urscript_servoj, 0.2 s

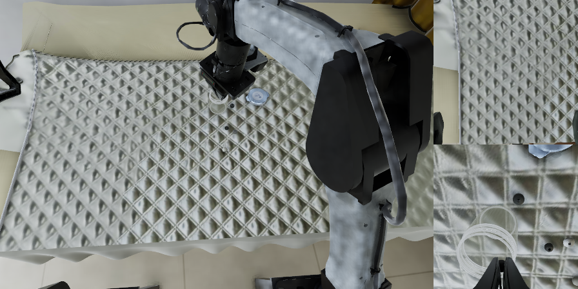R joints 22 126 108 -65 -1 72, 422 -54 72, 11 7 -99, -75 -65 -13, 6. L joints 13 78 97 -84 7 12, 276 278 293, 45 -1 -89, -1 -100 1, 98. Camera 57 -6 556, 44 -5 -90, -6 -100 3
servoj([0.3886, 2.1935, 1.8868, -1.1324, -0.0147, 1.2503]) # right
rq_move(240) # right
servoj([0.2346, 1.3537, 1.6953, -1.4590, 0.1174, 0.2168]) # left
rq_move(0) # left

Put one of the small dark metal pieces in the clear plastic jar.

servoj([0.3939, 2.1434, 1.8544, -1.0491, -0.0043, 1.2542]) # right
rq_move(252) # right
